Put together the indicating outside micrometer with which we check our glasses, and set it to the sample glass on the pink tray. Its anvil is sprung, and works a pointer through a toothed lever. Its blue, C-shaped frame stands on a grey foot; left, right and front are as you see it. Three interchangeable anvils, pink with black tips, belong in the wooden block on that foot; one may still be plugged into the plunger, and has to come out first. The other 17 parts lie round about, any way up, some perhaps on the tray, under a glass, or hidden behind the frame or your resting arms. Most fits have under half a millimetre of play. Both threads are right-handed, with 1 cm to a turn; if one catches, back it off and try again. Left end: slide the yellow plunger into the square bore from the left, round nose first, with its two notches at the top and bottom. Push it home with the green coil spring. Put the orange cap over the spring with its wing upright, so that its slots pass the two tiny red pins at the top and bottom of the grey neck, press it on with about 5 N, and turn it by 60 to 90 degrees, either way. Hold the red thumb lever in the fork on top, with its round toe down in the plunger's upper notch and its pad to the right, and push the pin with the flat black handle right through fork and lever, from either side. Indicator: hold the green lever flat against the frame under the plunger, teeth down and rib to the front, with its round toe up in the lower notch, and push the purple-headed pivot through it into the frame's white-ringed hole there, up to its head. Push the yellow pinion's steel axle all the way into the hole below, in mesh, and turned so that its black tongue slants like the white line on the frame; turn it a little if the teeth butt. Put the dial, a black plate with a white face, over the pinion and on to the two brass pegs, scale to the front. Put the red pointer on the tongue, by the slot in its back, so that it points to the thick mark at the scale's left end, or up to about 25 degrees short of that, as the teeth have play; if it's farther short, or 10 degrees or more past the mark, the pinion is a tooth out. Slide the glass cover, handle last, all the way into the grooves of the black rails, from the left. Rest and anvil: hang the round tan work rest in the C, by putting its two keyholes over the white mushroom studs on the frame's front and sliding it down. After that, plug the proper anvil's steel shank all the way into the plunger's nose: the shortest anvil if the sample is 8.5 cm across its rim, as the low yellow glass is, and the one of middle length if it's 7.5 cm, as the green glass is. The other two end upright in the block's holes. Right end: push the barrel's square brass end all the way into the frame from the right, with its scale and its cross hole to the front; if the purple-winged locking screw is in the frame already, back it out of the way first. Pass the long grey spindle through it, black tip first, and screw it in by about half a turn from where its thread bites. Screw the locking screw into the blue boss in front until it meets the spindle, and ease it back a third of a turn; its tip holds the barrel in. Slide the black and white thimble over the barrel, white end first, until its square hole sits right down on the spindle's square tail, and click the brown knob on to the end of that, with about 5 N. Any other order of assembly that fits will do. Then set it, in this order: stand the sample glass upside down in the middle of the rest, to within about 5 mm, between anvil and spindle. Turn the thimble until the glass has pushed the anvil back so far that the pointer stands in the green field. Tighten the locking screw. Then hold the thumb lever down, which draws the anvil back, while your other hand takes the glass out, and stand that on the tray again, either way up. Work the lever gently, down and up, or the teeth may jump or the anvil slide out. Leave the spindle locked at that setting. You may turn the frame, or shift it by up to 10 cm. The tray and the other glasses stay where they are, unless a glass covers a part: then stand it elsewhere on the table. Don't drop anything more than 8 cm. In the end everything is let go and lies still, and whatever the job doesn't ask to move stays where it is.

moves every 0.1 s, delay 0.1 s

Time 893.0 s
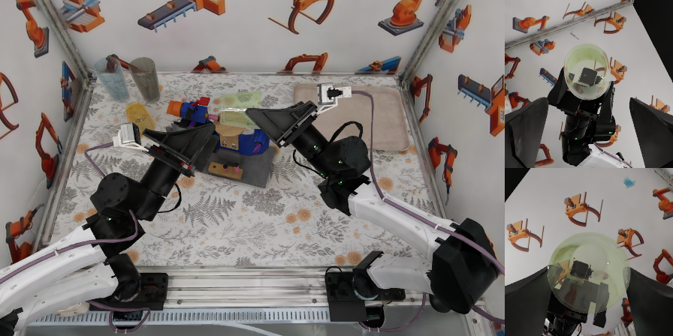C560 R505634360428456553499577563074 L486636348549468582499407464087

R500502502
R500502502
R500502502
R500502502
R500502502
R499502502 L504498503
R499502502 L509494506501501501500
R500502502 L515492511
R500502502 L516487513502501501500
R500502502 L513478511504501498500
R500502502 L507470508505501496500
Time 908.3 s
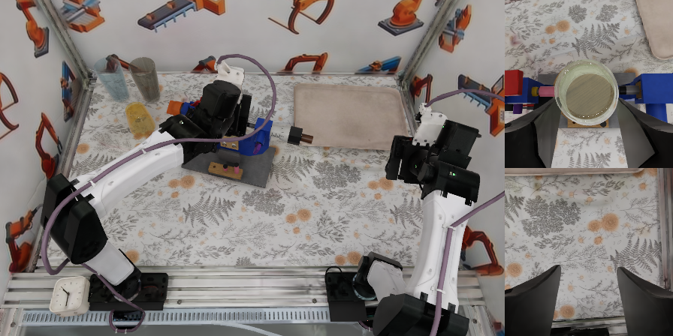C560 R598683356506572569600500491060 L494677390521551584597501475059

L501508506
L501508505
L501508505
L501508505
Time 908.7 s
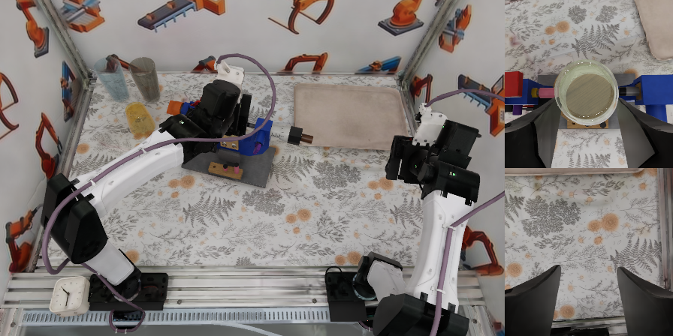C560 R598683356506572569600500491060 L494677390522550584597501474059

L501509503
L501509501
L500509499
L500509498
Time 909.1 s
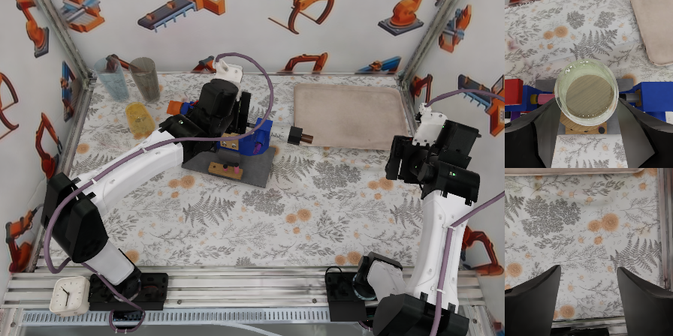C560 R598683356506572569600500491060 L495676392523548585597499474059

L499509497497500501490
L499509496497500502490
L499509496497500502490
L499508496497500502490
L498508495496500502490
L497507494495500503490
L497504494496500503490
L497500494496500502490
L497498493497500502490
L496496492497500502490
L496497490497500501490
L496497489
L496498488
L496500488
L494503488497500501490
L493505488497500502490
L493506488497500502490
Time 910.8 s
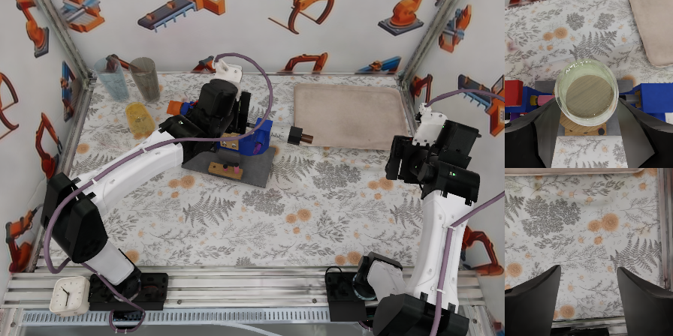C560 R598683356506572569600500491060 L495676392523547585597498474059

L494507488496500502490
L494507489496500503490
L495506489496500503490
L495506489496500503490
